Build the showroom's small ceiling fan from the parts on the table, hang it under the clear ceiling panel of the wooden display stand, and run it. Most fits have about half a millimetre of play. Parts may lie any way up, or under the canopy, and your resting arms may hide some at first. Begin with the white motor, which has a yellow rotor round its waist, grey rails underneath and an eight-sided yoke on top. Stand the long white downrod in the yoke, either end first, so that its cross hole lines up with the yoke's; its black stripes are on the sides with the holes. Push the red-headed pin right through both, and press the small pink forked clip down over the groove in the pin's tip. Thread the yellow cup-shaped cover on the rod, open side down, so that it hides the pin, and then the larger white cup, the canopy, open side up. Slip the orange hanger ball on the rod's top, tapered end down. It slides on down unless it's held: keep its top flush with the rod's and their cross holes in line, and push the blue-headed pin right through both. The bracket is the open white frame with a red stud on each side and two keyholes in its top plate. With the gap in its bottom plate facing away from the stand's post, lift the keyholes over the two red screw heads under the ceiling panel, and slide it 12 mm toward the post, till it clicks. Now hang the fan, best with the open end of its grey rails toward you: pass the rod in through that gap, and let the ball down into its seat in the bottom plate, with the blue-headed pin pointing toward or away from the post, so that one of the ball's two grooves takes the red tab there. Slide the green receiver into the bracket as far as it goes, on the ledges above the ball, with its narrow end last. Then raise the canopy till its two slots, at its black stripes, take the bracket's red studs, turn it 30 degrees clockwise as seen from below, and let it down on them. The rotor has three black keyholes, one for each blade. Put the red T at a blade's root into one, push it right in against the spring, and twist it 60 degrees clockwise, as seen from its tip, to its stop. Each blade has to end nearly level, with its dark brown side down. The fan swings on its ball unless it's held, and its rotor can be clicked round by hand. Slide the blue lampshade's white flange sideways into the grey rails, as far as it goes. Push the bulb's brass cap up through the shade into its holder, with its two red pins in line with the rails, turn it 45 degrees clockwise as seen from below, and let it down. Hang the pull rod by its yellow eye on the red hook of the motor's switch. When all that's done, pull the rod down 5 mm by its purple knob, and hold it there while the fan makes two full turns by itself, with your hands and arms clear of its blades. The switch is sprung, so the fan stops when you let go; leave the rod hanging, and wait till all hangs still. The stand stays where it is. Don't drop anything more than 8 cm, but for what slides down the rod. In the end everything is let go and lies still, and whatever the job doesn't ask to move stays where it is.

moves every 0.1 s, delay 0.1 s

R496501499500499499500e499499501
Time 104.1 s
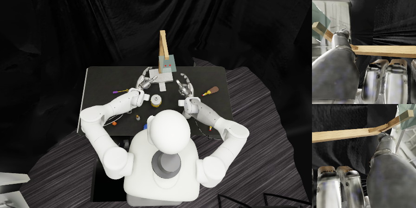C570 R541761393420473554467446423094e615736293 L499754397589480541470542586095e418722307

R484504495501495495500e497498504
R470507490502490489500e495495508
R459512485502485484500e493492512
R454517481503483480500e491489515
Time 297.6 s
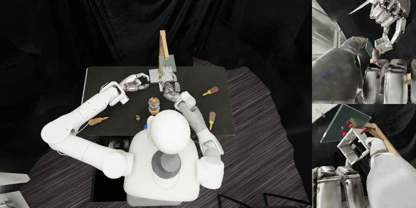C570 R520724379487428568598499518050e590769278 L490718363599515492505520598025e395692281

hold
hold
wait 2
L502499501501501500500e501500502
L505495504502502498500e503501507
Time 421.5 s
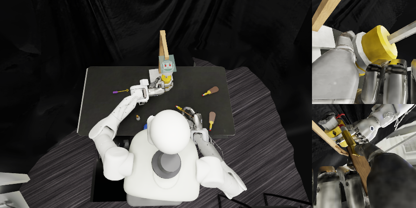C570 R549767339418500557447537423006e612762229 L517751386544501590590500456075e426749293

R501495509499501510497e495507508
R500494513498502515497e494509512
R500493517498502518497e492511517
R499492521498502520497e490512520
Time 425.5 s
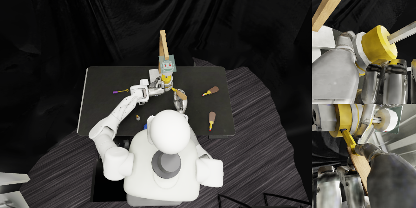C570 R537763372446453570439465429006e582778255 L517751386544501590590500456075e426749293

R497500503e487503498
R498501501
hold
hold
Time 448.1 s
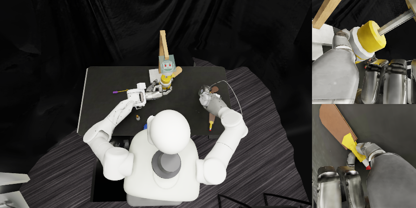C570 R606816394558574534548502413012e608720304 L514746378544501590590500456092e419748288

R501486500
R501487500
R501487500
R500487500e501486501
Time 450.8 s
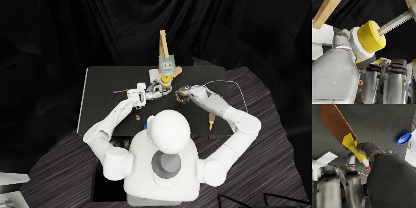C570 R543786365480597485543495410012e617712298 L514746378544501590590500456092e419748288

R450505459474498529491e493541499
R453496461473500532491e492544495
R460488467473501533491e492544491
R471482475476502533491e492541487
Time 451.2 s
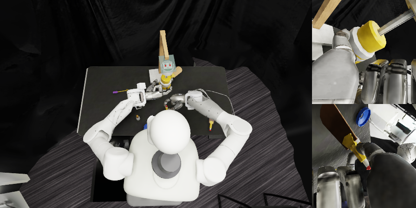C570 R522786348443565450550479416012e614729296 L514746378544501590590500456092e419748288

R481479483479504531491e493536485
R491482490483505526491e494530485
R498486495488504520491e495522487
R501492498493502512491e497513492
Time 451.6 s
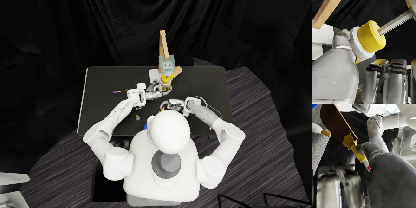C570 R515779341421518441555477420012e612743291 L514746378544501590590500456092e419748288

R500497499497501504491e499504498
hold
hold
hold
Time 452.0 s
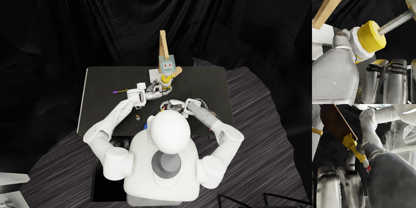C570 R515778341419510442555477420012e611746289 L514746378544501590590500456092e419748288

hold
R500500500501500500491e500501499
R499502500503502501491e500505495
R498505499507505501491e501509489
R499506498510507501491e503513483
R502506499513509501491e503515478
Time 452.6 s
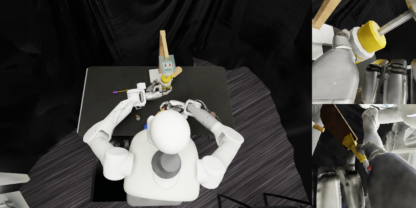C570 R515779341416513447551484416012e612749285 L514746378544501590590500456092e419748288

R505506500516511500491e504516473
R509505502518514499491e504516469
R515504503521516498491e505515465
R522502504523517497491e505513462
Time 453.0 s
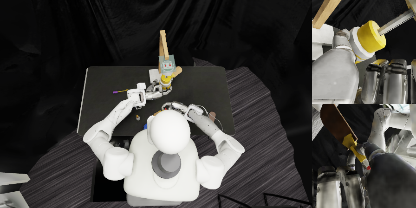C570 R518780342408524469534508406012e614756273 L514746378544501590590500456092e419748288

R527498503525518495491e506509459
R532495501527518493491e506505458
R536493498528517491491e506501458
R537489494528515488491e507497460
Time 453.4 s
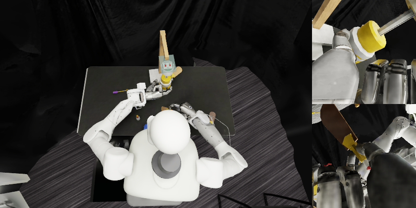C570 R531778343407536508510545411012e617759256 L514746378544501590590500456092e419748288

R535486490528512487491e507493462
R532484487528510486491e507490465
R527483483526507485491e507487468
R521484482524504486491e506486473
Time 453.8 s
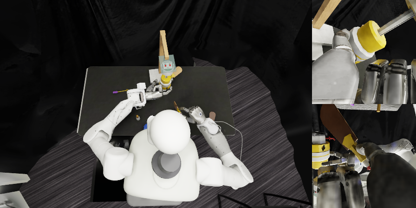C570 R546770339419542541509578438012e620756240 L514746378544501590590500456092e419748288

R515485481522502487491e505487477
R510486481519500488491e505487481
R506489484515499490491e504488486
R503493488511499493491e503491490
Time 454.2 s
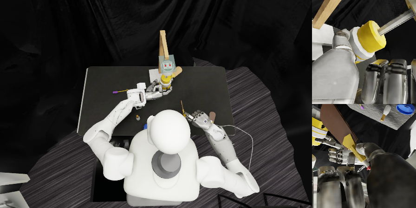C570 R552763331428539557523591466012e623750230 L514746378544501590590500456092e419748288

R502497493506499496491e502495494
R501499498e501498498
hold
hold
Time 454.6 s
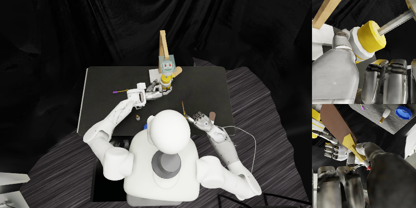C570 R553762329429538559527592473012e624748228 L514746378544501590590500456092e419748288

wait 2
L499500499503500502500e498499500
L497500498510499506500e493495498
L494498495517497510500e488491497
L494495491522498512500e485489495
L496493487523500512500e485488495
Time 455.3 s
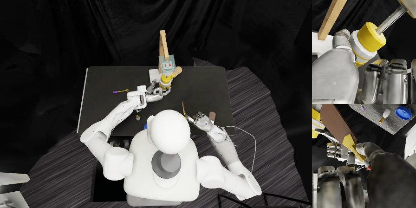C570 R553762329429538559528592473012e624748228 L512746376542488590590519460092e416745286

L498493486520501510500e487489496
L499495490512501506500e492493497
L500498496504501502500e497497499
hold
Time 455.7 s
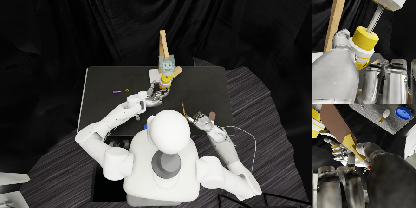C570 R553762329429538559528592473012e624748228 L512743371546473585586539466092e411742285

hold
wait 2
L500499501502499501500e500500500
L499496501508498503500e499499501
L499492500514498507500e498497501
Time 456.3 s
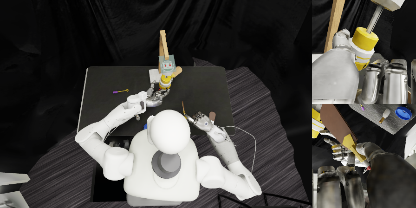C570 R553762329429538559528592473012e624748228 L512743371546471584585541468092e411741285

L500489499518497509500e497495502
L500485498521496509500e497495502
L501482495523497508500e497495501
L502483493521498507500e497495501
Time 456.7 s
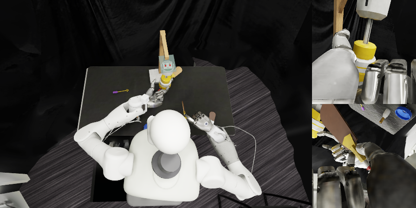C570 R553762329429538559528592473012e624748228 L512738370547454575579559486092e410739286

L502486493516499505500e498496501
L501491495510499503500e498498500
L500496498504499501500e499499500
hold
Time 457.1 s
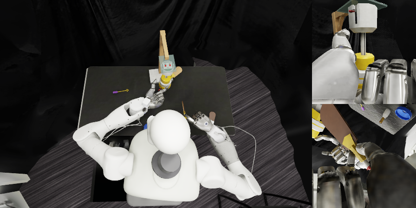C570 R553762329429538559528592473012e624748228 L513733368550444566575566500092e409738286

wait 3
Le500500501
L502499500502500502500e501499502
L505498501505500503500e502499505
L507497501507500505500e504499507
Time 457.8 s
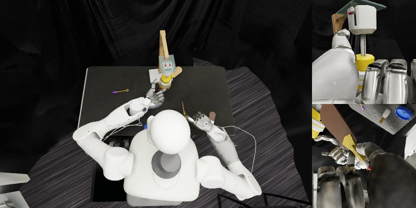C570 R553762329429538559528592473012e624748228 L513733368551443564574568502092e409738287

L510496500509500506500e505498508
L512495500512500507500e506498510
L514493500514501508500e507497512
L516492499516501510500e507495513
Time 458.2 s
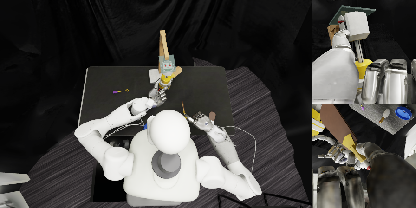C570 R553762329429538559528592473012e624748228 L518731368557439555566574513092e411737291

L517491498518500510500e508494515
L519490497520500510500e510493516
L521488495522501511500e511492517
L523487493524501512500e511491517
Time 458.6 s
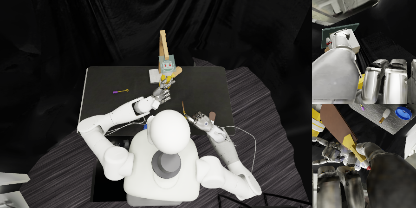C570 R553762329429538559528592473012e624748228 L526727367568436536553577535092e415734297

L524487491526501512500e512489518
L525487488528503511500e512487518
L526488485530503511500e513485518
L526489482531504511500e513483518
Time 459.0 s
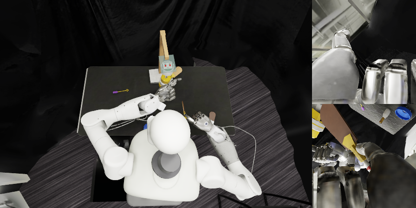C570 R553762329429538559528592473012e624748228 L536722363581442508540565564092e420729305

L525490480532505511500e513482517
L524493477533505511500e513481516
L524496474533506511500e514479515
L522500473534508510500e514478514
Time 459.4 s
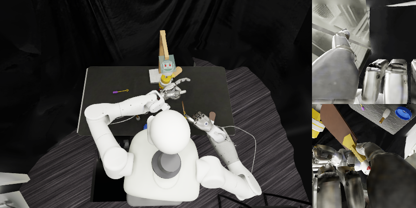C570 R553762329429538559528592473012e624748228 L547719354590462477536534587092e425720312

L519505473534509510500e514477513
L516509473534510510500e513475512
L512513474533511510500e513475510
L508517476532511510500e512476508
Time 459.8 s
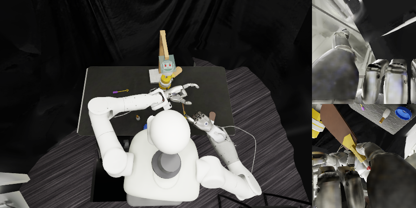C570 R553762329429538559528592473012e624748228 L555722342588497453547494588092e431710318

L505520480532511510500e512475507
L501523483530512511500e512475505
L497525487528513511500e511476504
L493526491527513511500e511478503
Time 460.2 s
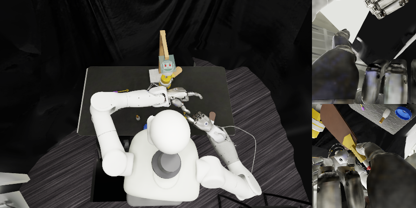C570 R553762329429538559528592473012e624748228 L556731334575537446565466568092e436700321

L490525495525512510500e509479501
L488524499522511510500e509480501
L487522501520510510500e508481500
L487519504518509509500e507483499
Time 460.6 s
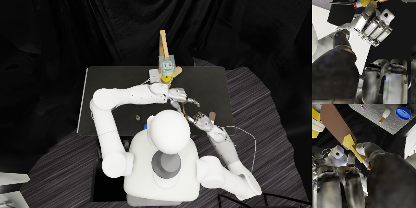C570 R553762329429538559528592473012e624748228 L552742333557567453582459540092e440691322

L487516506516508508500e506486499
L488513506513507507500e505488499
L490510505510506506500e504491499
L492507504507504504500e503493499
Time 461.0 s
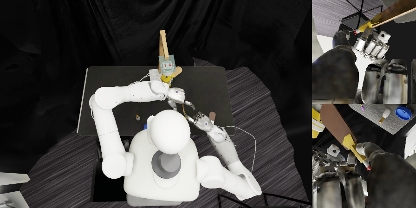C570 R553762329429538559528592473012e624748228 L546749335542583463590463522092e442685321

L496504503504502502500e502496499
Le501499500
hold
hold
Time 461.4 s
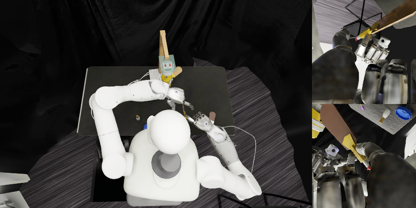C570 R553762329429538559528592473012e624748228 L545750336539586467592465517092e443683321

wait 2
L500506503503500502500e503501501
L501517508508501506500e507504503
L502519510508501506500e509505503
L502509504504501503500e505503502
hold
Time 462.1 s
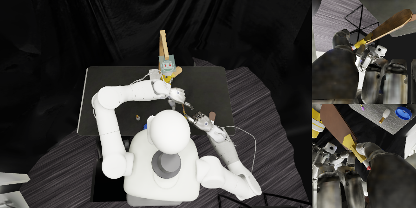C570 R553762329429538559528592473012e624748228 L545756339533591474594470513092e446684322

hold
hold
hold
L502504499500499499460
L503507497500498499460
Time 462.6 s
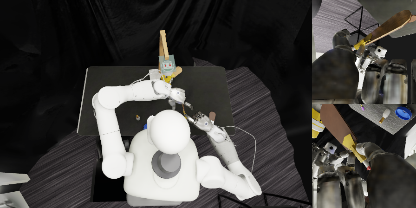C570 R553762329429538559528592473012e624748228 L545756339532591475595470513080e446685322

L503505497500499500460
L503504497501500500476
L503506497501499499493
L503506497
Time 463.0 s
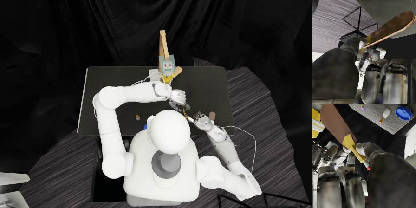C570 R553762329429538559528592473012e624748228 L547759337533591476594469514026e446686323

L502503498
L502503498
L502504498
L502504498
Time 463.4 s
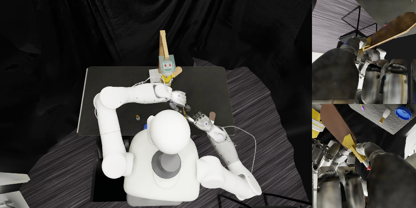C570 R553762329429538559528592473012e624748228 L548760336534591476594469515026e447687323

L502504498
L501503498
L501503499
L502503499
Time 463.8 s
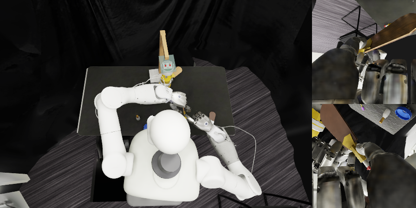C570 R553762329429538559528592473012e624748228 L548762336534591476594469515026e448688323

L502503498
L502503498
L502504498
L501503499
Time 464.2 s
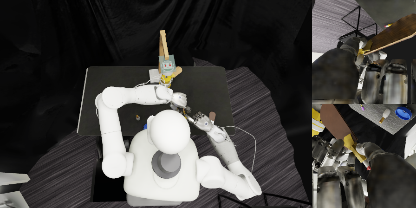C570 R553762329429538559528592473012e624748228 L549763335534591476594469515026e449688323

L501503499500500500495
L502503499500500500495
L502502499500500500489
L501502499500500500491
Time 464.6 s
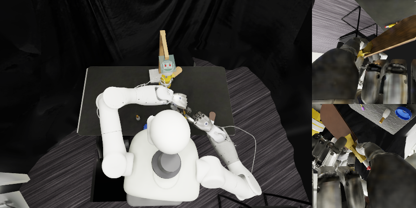C570 R553762329429538559528592473012e624748228 L550765334534591476594469515018e449689324

L500501499500500500488
L500500500500500500491
hold
hold
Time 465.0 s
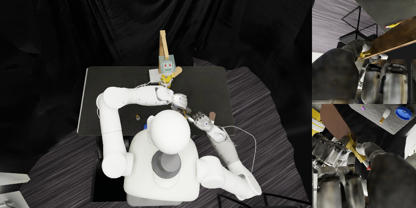C570 R553761329429538559528592473012e624748228 L550765334534591476594469515006e449689324

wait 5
R500500500500500500524
R500500500500500500524
R500500500500500500515
hold
hold
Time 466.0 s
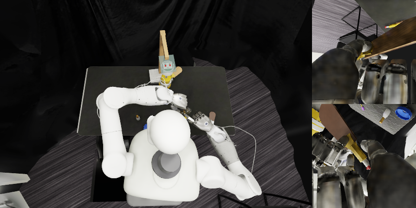C570 R553762329429538559528592473029e624748228 L550765334534591476594469515006e449689324

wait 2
R503499497
R506497494
R506497494
R505497495e510484499
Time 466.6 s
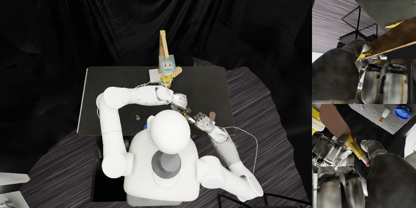C570 R554761327429538559528592473029e625746227 L550765334534591476594469515006e449689324

R505497495e510484500
R505498495
R503498497
R502498497
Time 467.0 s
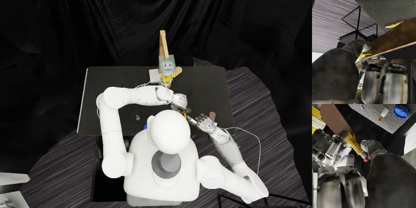C570 R556760325429539559528592473029e628741226 L550765334534591476594469515006e449689324

R503498497
R503498497
R503498497
R503499497
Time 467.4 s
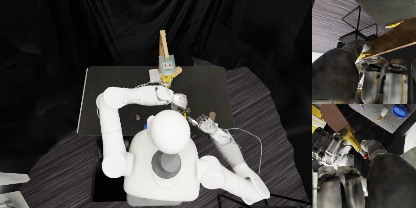C570 R558759324429539559528592473029e628740225 L550765334534591476594469515006e449689324

R503498497
R502498497
R502499498
R503498498e503493499
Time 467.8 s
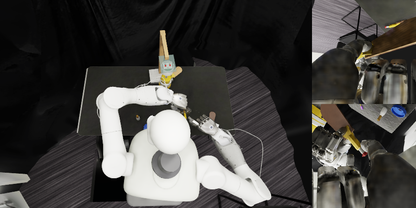C570 R559759323429539559528592473029e628738224 L550765334534591476594469515006e449689324

R503498498e503492499
R502498498
R502498497
R502499497
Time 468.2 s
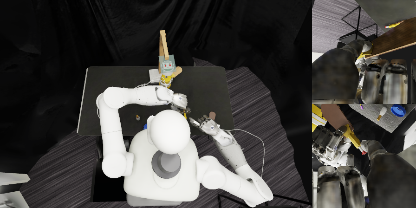C570 R560758322429539559528592473029e629736224 L550765334534591476594469515006e449689324

hold
hold
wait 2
L499500503497497500499e498502500
L497501512490489500499e493508500
